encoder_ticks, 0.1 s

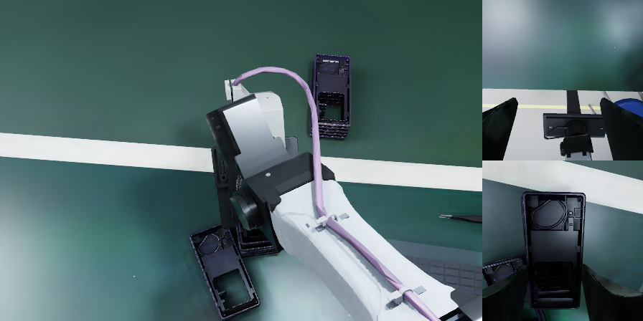R joints 31 107 73 -29 10 17, 365 -33 66, 48 9 -87, 20 -98 1, 55. L joints 12 86 110 -88 4 10, 273 280 310, 43 1 -90, 1 -100 -1, 87. Camera 69 -33 809, 44 3 -90, 7 -100 0
2401,3263,2877,1722,2157,2238,55,2184,3032,3295,1046,2098,2165,87

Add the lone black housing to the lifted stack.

2400,3261,2870,1727,2142,2225,50,2184,3032,3295,1046,2098,2165,87
